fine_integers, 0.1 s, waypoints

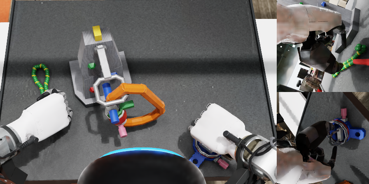R 252 -163 60, 12 -13 -98, 65 76 -2, 48, tips 5 69 185, -5 134 181, -14 82 116, -32 84 115, -51 89 116. L 342 190 31, 61 14 -78, -23 97 -1, 40, tips -3 -69 185, -12 -127 180, -21 -81 116, -38 -83 114, -56 -87 113. Camera 2 17 861, 42 -3 -91, -1 -100 3
25170,-16269,6003,10366,27946,-1144,4833,518,6863,18464,-504,13361,18112,-1446,8161,11596,-3200,8367,11496,-5064,8857,11609,34187,18951,3133,-2880,24572,909,3993,-305,-6927,18471,-1199,-12734,18011,-2094,-8105,11586,-3773,-8263,11375,-5571,-8720,11266

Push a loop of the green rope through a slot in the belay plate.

25164,-16264,6005,10353,27959,-1112,4777,515,6972,18450,-505,13330,18109,-1441,8167,11571,-3200,8367,11494,-5064,8857,11609,34343,19519,3271,-3009,24468,1020,4018,-306,-6937,18469,-1200,-12728,18010,-2094,-8105,11585,-3772,-8263,11374,-5571,-8720,11265
